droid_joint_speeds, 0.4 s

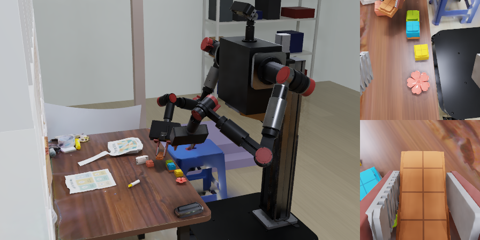R joints 114 -93 -106 -86 29 76 -40, 413 -50 74, 38 55 -74, 84 -54 3, 31. L joints -117 -70 129 -114 -65 86 38, 369 140 183, -7 -68 -73, -100 10 0, 69. Camera 946 1676 904, -32 -88 -34, -94 34 0

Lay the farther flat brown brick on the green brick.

[-0.07, 0.12, -0.23, -0.14, 0.13, 0.01, 0.15, 0.72, 0.00, 0.00, 0.00, 0.00, 0.00, 0.00, 0.00, 0.02]
